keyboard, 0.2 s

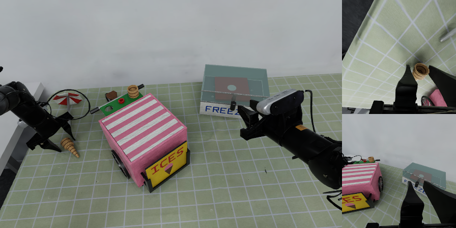R 173 414 376, -45 26 85, 88 0 47, 33. L -369 584 401, 21 98 2, 71 -17 68, 46. Camera 606, -3 75 66, 100 5 0

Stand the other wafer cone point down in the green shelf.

L> f1 x8
